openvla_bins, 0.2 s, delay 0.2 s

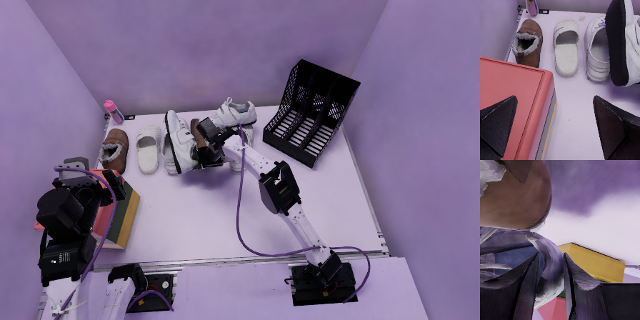R -176 21 982, -45 39 81, 30 91 -27, 25. L -383 55 700, -17 -68 71, 98 -16 8, 82. Camera 924, -3 -53 -85

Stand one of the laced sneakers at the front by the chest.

128 130 133 126 130 127 0 128 128 128 128 128 128 255
